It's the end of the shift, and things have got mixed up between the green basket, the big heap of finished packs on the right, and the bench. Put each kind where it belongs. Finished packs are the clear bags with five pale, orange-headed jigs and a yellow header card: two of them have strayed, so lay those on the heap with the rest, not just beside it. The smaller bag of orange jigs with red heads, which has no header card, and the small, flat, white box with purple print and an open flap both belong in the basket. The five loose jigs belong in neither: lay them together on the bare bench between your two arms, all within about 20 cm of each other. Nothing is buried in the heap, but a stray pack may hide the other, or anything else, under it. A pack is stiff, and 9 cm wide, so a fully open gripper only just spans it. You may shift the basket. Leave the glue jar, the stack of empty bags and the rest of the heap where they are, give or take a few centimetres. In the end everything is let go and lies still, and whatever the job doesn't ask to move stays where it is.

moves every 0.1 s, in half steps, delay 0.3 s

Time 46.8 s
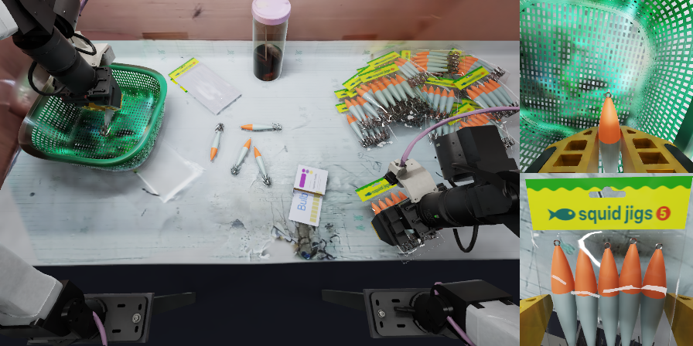C566 R570625282491598515590501543089 L419611337499599513600500506016

R502488520
R501490518
R501490518
R501490518
R500490521
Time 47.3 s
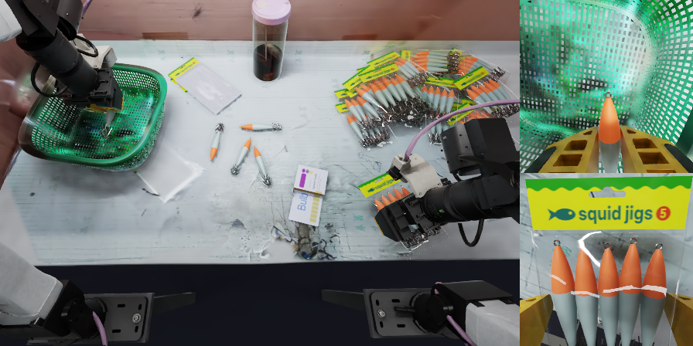C566 R571624284491598515590501544089 L419612337499599512600500506016

R501492518
R501496513
R501498507
R503498506
R501500504
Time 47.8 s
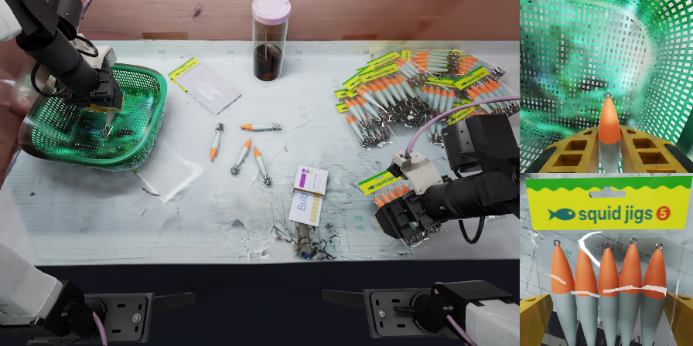C566 R571623285491598515590501544089 L419612337499599512600500506016

R501500504
hold
hold
hold
hold
R513490520500506500490 L504470499
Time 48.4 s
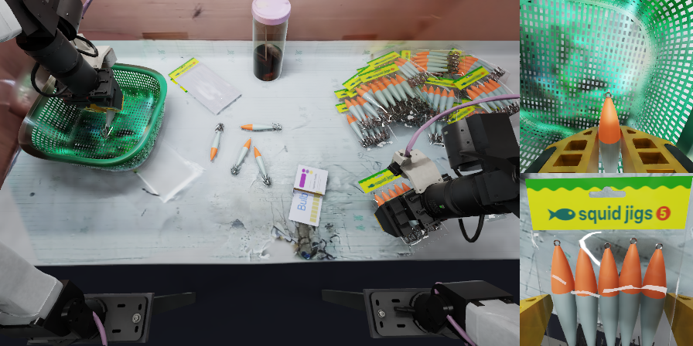C566 R571623286491598517590501544089 L419612337499599512600500506016

R525480539500512500490 L507442499
R538470560500516500490 L537438502503504500490
R541466566501516501490 L565450503
R538468560500516500490 L582474495500506500490
R537470556499516501490 L587482494
R537470556497516503490 L581482502503502500490
